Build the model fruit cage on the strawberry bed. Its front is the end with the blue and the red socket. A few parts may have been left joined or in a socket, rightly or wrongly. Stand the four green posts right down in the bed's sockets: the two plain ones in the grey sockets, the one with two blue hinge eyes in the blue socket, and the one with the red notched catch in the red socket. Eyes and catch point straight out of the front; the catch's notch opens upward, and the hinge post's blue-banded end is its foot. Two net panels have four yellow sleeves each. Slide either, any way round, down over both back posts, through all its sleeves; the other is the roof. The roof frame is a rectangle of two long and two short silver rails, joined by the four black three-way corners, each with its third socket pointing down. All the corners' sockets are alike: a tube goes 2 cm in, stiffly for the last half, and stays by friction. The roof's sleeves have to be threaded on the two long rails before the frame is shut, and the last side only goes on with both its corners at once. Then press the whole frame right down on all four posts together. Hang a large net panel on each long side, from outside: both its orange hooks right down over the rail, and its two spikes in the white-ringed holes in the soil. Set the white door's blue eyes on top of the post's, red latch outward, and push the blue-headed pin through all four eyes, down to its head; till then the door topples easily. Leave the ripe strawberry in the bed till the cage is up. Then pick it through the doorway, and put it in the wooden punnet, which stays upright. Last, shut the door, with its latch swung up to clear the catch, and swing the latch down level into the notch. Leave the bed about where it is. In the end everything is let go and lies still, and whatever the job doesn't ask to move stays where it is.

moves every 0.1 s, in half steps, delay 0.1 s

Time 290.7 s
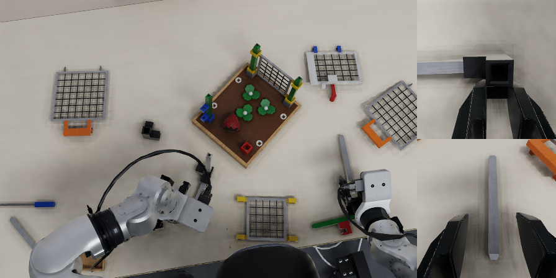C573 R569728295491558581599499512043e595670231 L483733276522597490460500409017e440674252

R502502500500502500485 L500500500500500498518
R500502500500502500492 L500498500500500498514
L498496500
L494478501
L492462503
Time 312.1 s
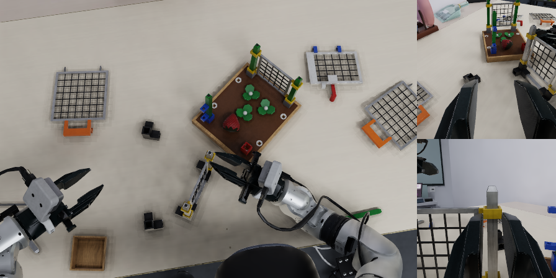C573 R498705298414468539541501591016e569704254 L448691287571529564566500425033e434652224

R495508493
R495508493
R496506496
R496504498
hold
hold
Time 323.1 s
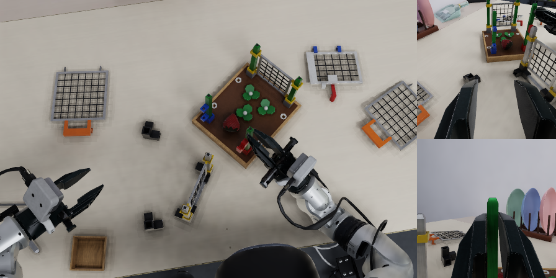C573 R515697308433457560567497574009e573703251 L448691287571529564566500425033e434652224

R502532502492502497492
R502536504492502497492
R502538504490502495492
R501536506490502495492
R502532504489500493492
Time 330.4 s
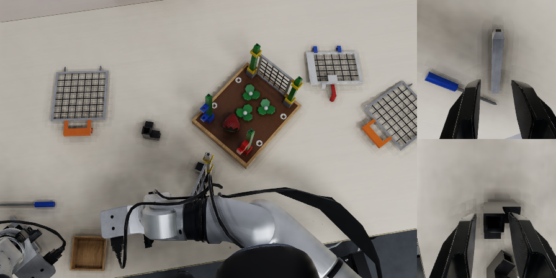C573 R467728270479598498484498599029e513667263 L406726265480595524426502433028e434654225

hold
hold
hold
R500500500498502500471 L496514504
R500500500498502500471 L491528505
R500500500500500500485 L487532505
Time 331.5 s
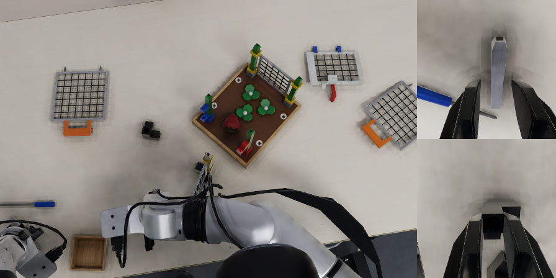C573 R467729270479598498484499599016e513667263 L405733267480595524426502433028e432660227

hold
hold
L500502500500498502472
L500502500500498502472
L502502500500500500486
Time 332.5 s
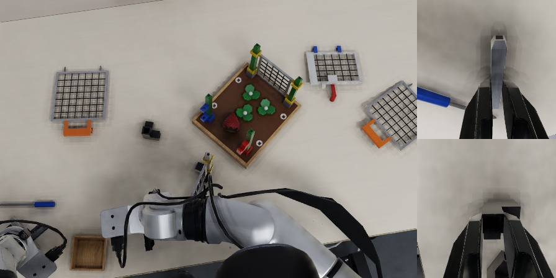C573 R467728270479598498484498599016e514667263 L404733267479595524426501433009e432660227

R497430508497500510490
R495420516492502521490
R488396541490502545490
R480376560490502563490
R473362570495504578490 L504480500
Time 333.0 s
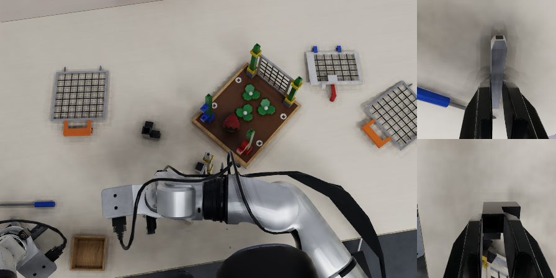C573 R467709281459591498490497599017e524660271 L404733267479595524426501433009e432660227

R467358567500504580490 L504460502500498498491
R465352569506506583490 L534446525505488486491
R467346575512510584490 L561444552512478475491
R472344580520516582490 L597448576516462455491
R474340582525520579490 L614448587519450444491
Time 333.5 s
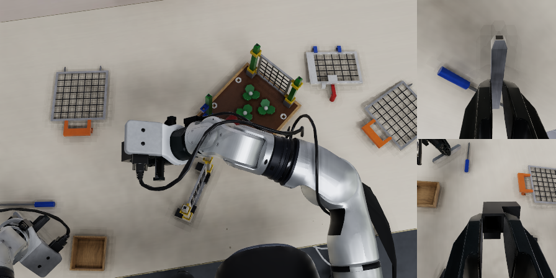C573 R462682299416553508503490600017e540660278 L412725272488596523435510425009e433657227

R479362568524518567490 L621448596522442434491
R487384557521516554490e496516502 L623450598523438428491
R493428533513510531490 L615452595525434426491
R497454514508504517490 L606452592523432428491
R500470502503502508490 L596456586523432428491
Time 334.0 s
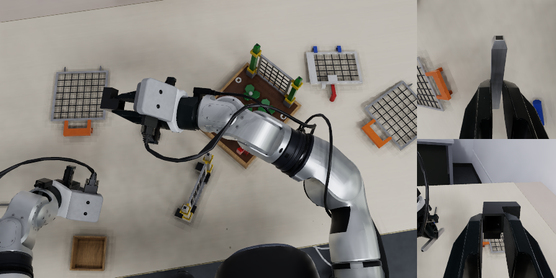C573 R460665310405524522518482597017e542663278 L435717290518591538482541411009e433660230

R498476498503500506490 L590460585523432428491
R498480496 L583464578523434428491
R498482496 L577464576523434428491
R498484496 L566466569523434430491
R500488498 L558472564523434430491e506568517
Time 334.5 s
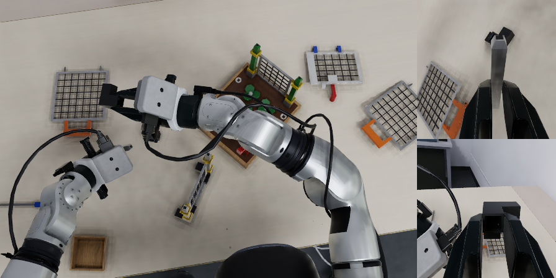C573 R460663310405521522519481597017e542663278 L454713307535567565551545427010e433667233

R500492498 L549478557521434430491e513580513
R500494498 L539474556525434430491
R500496500 L518476548527434432491
L507490537525436432491
L496484524520458458491
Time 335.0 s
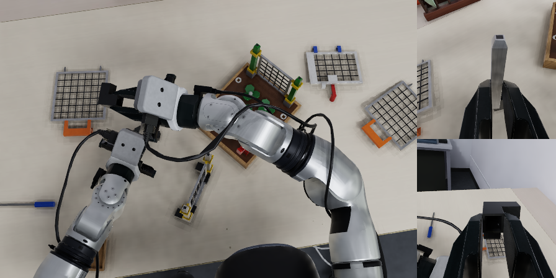C573 R460662310405520522519481596017e542662278 L465714317524540589595511469010e437684236

L493478515512480481491
L493474507508494497491
L499480506506498499491
L502480504506500499491
L504480504
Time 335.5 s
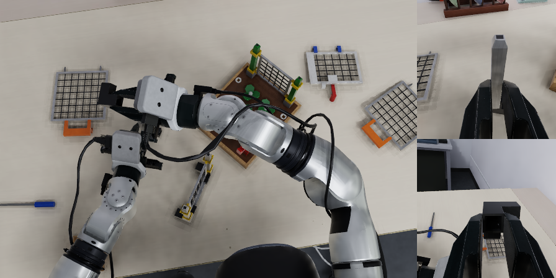C573 R460662310405520522519481596017e542662278 L463714319515533593599501484009e439690235

L506484503
L504490502
L502494502
L500496502
hold
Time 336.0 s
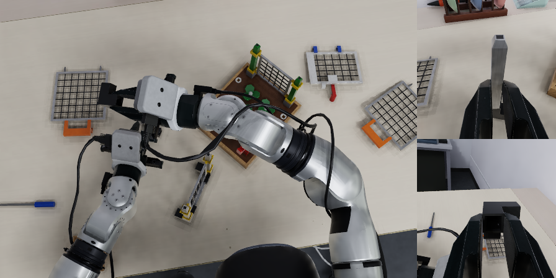C573 R460662310405520522519481596017e542662278 L464713319516531594599500484009e439690235

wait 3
L502502504500510500491
L503504510500520500491
L501506514500524502491
L501508514500524502491
L499510508500516504491
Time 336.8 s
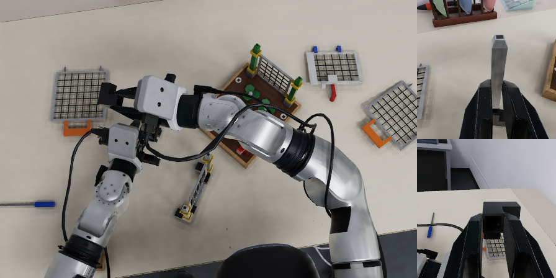C573 R460662310405520522519481596017e542662278 L465712321526530592596499473009e439689237

L496510502498506504491
L498508498
L500506498
L500506498
L500504498
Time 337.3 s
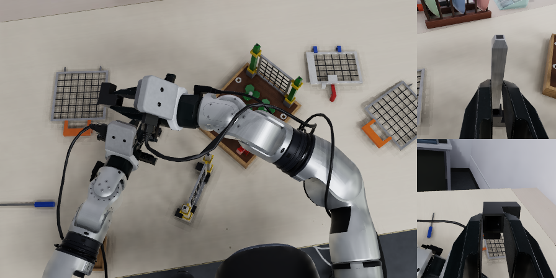C573 R460662310405520522519481596017e542662278 L465713322530531590595499468009e439688237

L500504500
hold
hold
hold
hold
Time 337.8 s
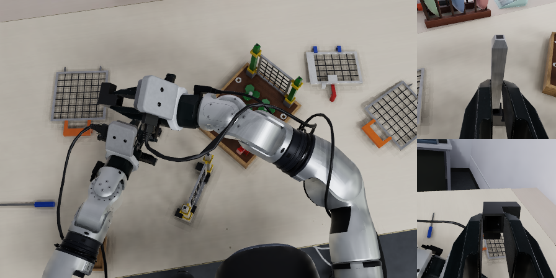C573 R460662310405520522519481596017e542662278 L465713322530531590595500468009e439688238

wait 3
L502506500
L500512500
L500512500
L498514500
L500518498
L498518498
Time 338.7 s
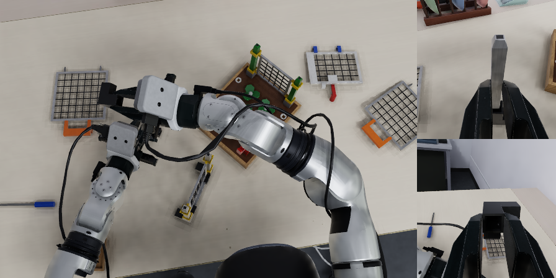C573 R460662310405520522519481596017e542662278 L465715322530531590595500468009e440689238

L498516498
L498518498
L500518498
L500518498
L498522498
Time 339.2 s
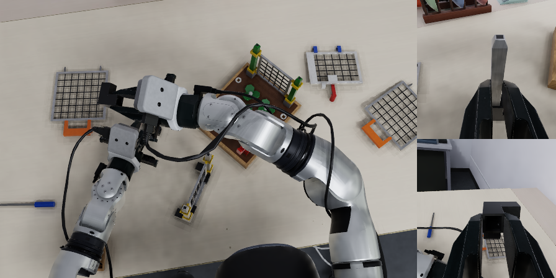C573 R460662310405520522519481596017e542662278 L465718323530530591595500468009e441691238

L498524496
L498520496
L498510496
L498510496
L501510494
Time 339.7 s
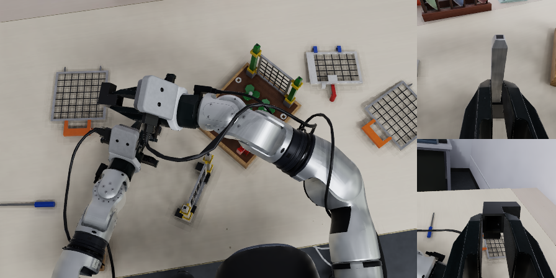C573 R460662310405520522519481596017e542662278 L464719323530530591595500468009e442692238

L499510494
L500510496
L500510496
L500508496
L500508496
L500508496
L500508496
L500506498
L500506498
L500484498
L500464498
L505434490499498486491
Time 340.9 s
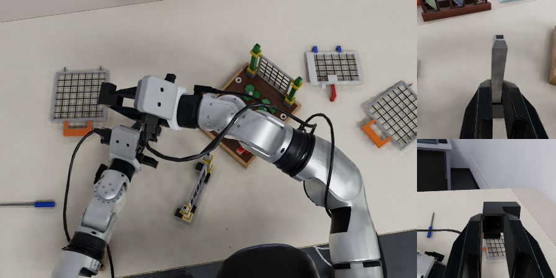C573 R460662310405520522519481596017e542662278 L465719321530533589594502467009e440691237

L509404491507494471491
L522362482517490447491
L529336475523486432491
L526348476522486436491
L522366484523488446491
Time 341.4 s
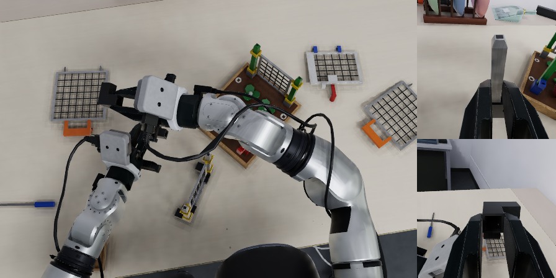C573 R460662310405520522519481596017e542662278 L468701315532523592592471475010e437687232

L509408495519492468491
L500440502514496483491
R510520503 L495460506511496493491
R518538506500502500490 L495466506511496495491e504506502
R520546502 L495466506510498497491
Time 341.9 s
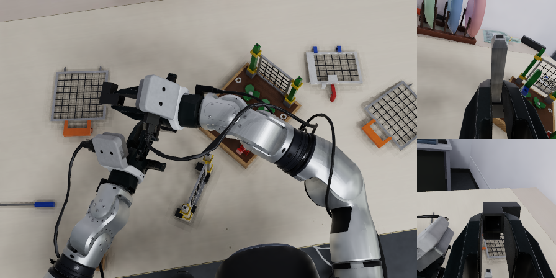C573 R461664311405520523520482596017e543664279 L470693314531515594589461477010e437687229

R516542500504502498490 L495470506510498497491
R508524497 L496478504508498499491
R502512496 L498482504506498499491
R500506498 L500488502
R500506500 L500496502
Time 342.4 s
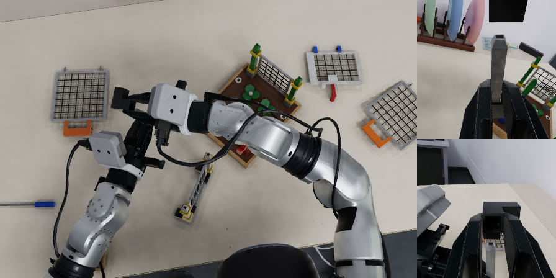C573 R463669311405520524520480596017e547668279 L470690314530511595589460476009e437687230

R500506500
R500506500
R500506498
R500504498
hold
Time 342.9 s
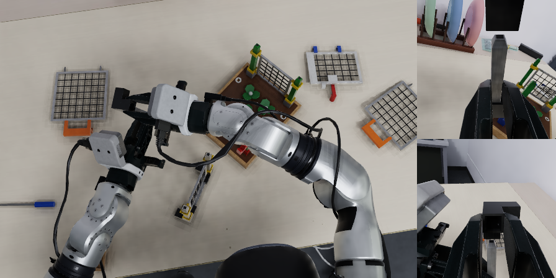C573 R463669311405520524520480596017e547668279 L470690314530511595589460476009e437687230

hold
hold
R502502502500498500490
R504506504
R506510505
R508514505
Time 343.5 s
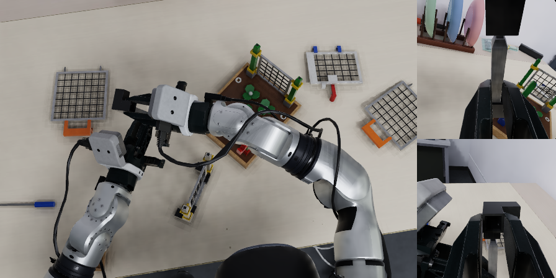C573 R463670311405520523519480596017e547668279 L470690314530511595589460476009e437688230

R510516503
R508514501
R506514501
R508516501
R510518503
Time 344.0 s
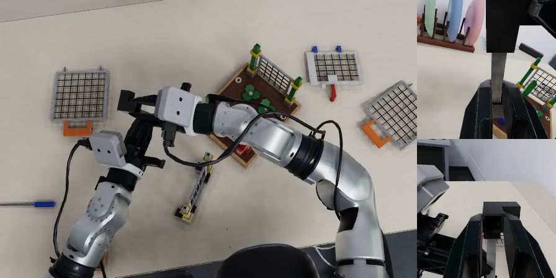C573 R465674312405520523519480596017e549671279 L470690314530511595589460476009e437688230

R508514501
R506514503
R508518503
R510522505
R510522503
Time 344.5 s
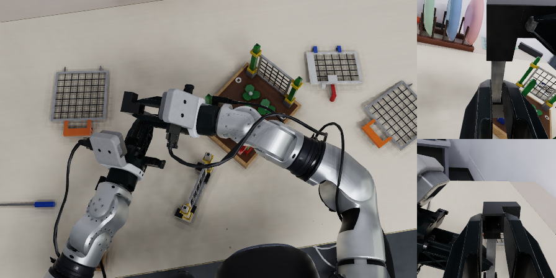C573 R466675312404518523519479596017e550672278 L470690314531511595589460476009e437688230

R506512503
R504510502
R504510502
R504510502
R504510502
R504510502
R504510502
R502508502
R502508502
R502506502
R502504502
R502506502498500498518
R502506502498500498518
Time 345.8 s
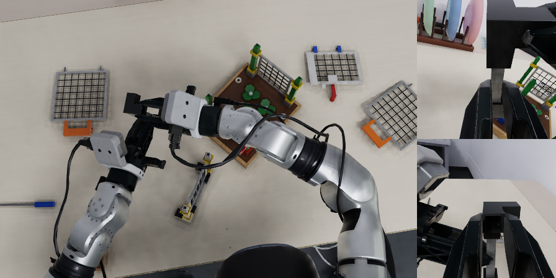C573 R467677312405520523519480596020e551673278 L469690314530511595589460477009e437688230

R502500500500500500513
R497478494503496506500 L506508497496504502492
R515476489503496506500 L506508497
R532476485502498504500 L504506498
R544460480499498508500 L504502498
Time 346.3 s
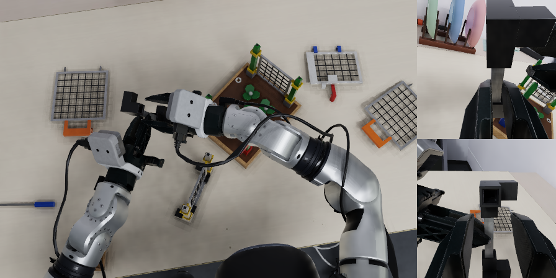C573 R471679313406522524520479596033e553673278 L469689315529511595589461477009e437687230

R546446476495498510500
R558410477486500517500
R569382476480502522500
R587376474477508530500 L539484488529520509492
R601382471477512534500 L575468475558538520492
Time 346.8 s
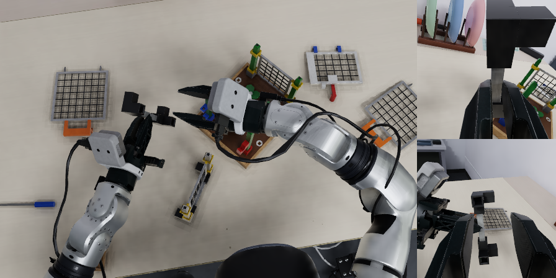C573 R488661311405515529527490596033e569668273 L471689314533508594588461472009e438689230

R617408469477516532500 L585464468578548529492
R626428468479518528500 L578472465581552536492
R634458467484522523500e583506411 L564486464578552542492
R634476465488524517500e574502395 L558490463576554545492
R632500464495524506500 L552496465572554549492
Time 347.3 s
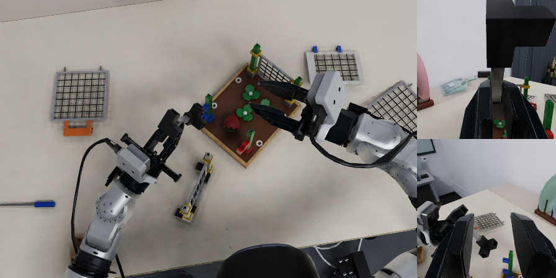C573 R520653308412508548548512587033e587667256 L487681308570470565571512430009e443695234

R628508466502522498500 L548502464569552551491
R616522467509514493500 L539510466567550553491
R613522471517514488500e513574443 L533514465565550556491
R612550481516514477500 L527518468563548560491
R610584486507514471500 L523518470560546562491
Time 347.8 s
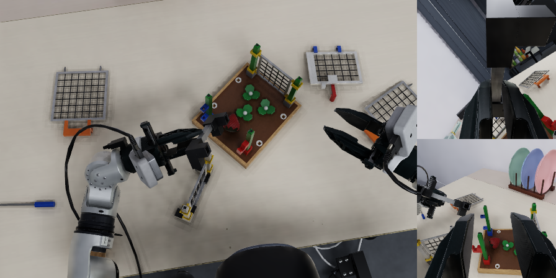C573 R545664302420513559560512579033e595673237 L496679302596480520528567431009e448693248

R595608491501510470500 L519522472558544564491
R585616492500508474500 L517520471558542564491
R563600496500504480500 L513518473556538566491
R543588496498502484500 L507524473556536570491
R520552496499500492500 L505530470553534571491
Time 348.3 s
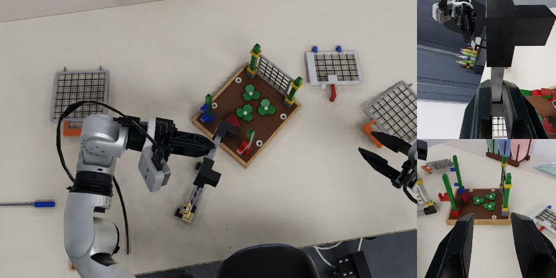C573 R564687300428527564566500575033e593683227 L499680295592536488462590478009e450677261

R509526495 L501528472553532571491
R502508496 L496530476555526578491
R500506496 L492526479557522578491
R500506496 L484528482559518578491e487438487
R500506496 L481524486559516578491e489438485
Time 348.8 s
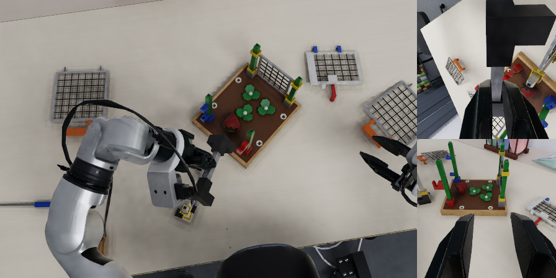C573 R565690300429528564567499575033e593685226 L498684290559581497421558521009e448665262

L467534487557510580491
L461542486555506576491
L469528493536502548491
L488510499516500522491e499486494
L497502506504498504491e500488498
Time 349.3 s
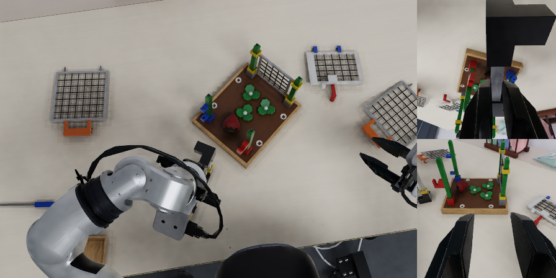C573 R565691300429528564567499575033e593685226 L493690286515595528409502541009e446656259

L497502506
L498504504
hold
hold
hold
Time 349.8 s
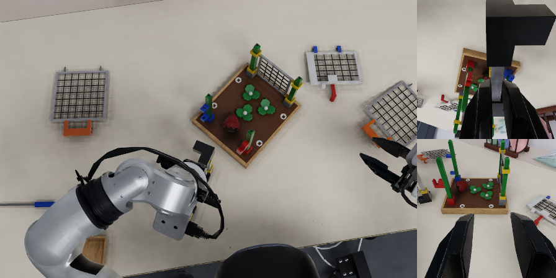C573 R565691300429528564567499575033e593685226 L492690287514595529409501541009e446655258

hold
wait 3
L502502500
L502504502502500502491
L502510502
L500516500e499486494
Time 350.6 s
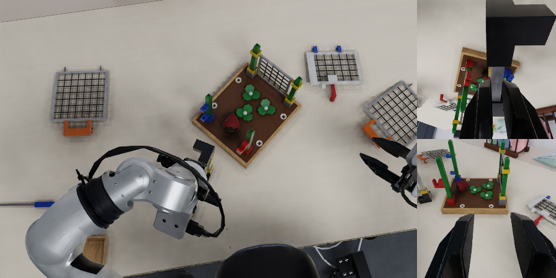C573 R565691300429528564567499575033e593685226 L492690287513595530408500540009e446654259

L498520498e497484492
L496522500
L498526498
L498522500
L500520498
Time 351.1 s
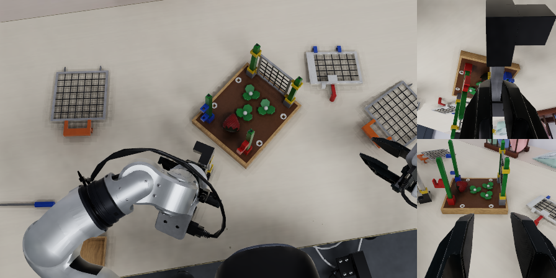C573 R565691300429528564567499575033e593685226 L492694287513595530408500540009e445653258

L500520498e500496498
L500518498e500492498
L498518498
L498520498
L498516498
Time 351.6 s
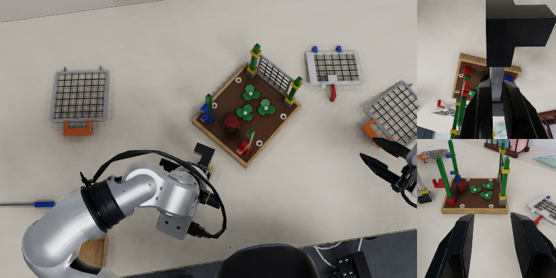C573 R565691300429528564567499575033e593685226 L493697288513594531408500540009e445653258

L496516496
L497514494
L497514494494498501491
L497514494494498501491
L497514494494498501491
L497514494494500501491
L497514494494500501491
L497516494494500501491
L497514494
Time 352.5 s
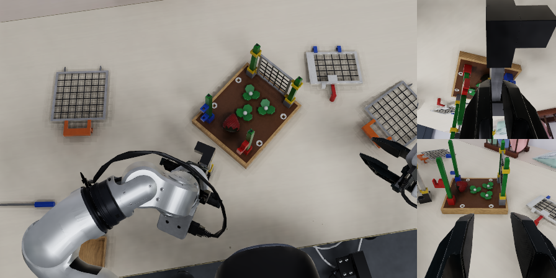C573 R565691300429528564567499575033e593685226 L493697288514594532408500540009e445653257

L497514494
L497494492494498501491
L497474492494498499491
L532458479488498475491
L567448472487496451491
L599432469485494424491
